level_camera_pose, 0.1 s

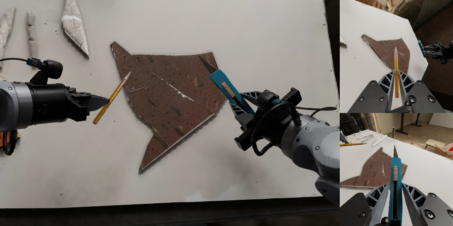R 137 768 165, -48 69 54, 76 3 65, 25. L -118 761 158, 73 66 18, 67 -63 -40, 7. Camera 854, 1 98 18, 100 -1 0
R534692291452569554576503565025 L470690289573566518567437460007

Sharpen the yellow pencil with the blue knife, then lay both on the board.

R537693292455571554578501563000 L470691289570568522570441460000
